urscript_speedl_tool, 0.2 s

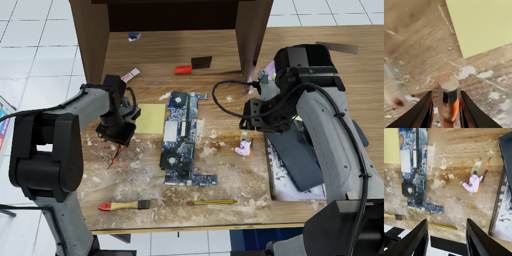R 158 591 332, -30 94 18, 95 30 5, 46. L -214 774 374, 0 100 -2, 93 -1 -37, 32. Camera 787, 1 88 48, 100 -1 0

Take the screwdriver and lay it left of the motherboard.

speedl(in_tool([0.000, 0.000, 0.000, 0.00, 0.00, 0.00]), a=5) # right
rq_move(136) # right
speedl(in_tool([0.014, -0.002, -0.012, 0.02, 0.04, 0.00]), a=5) # left
rq_move(138) # left
